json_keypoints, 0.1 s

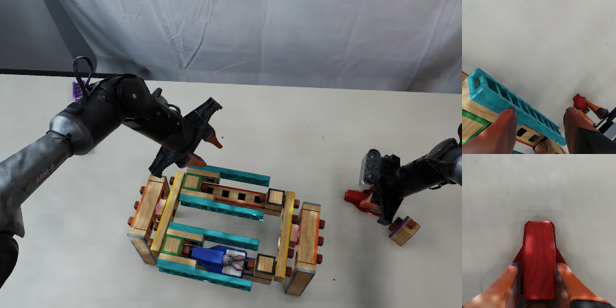R 378 -298 20, 11 36 -93, 96 -30 0, 22. L 368 53 199, 20 -49 -85, 58 -64 51, 35. Camera -7 -9 758, 55 3 -83, 5 -100 0
{"right": {"points": [364.2, -341.0, 131.0, 357.8, -291.8, 19.8, 397.4, -304.1, 19.8]}, "left": {"points": [344.1, 111.4, 300.4, 384.4, 35.2, 212.4, 352.6, 70.3, 184.6]}}

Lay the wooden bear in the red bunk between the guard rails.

{"right": {"points": [364.8, -339.4, 134.1, 368.3, -293.4, 22.9, 387.4, -299.1, 22.9]}, "left": {"points": [344.1, 111.2, 300.2, 384.3, 35.0, 212.2, 352.5, 70.2, 184.4]}}
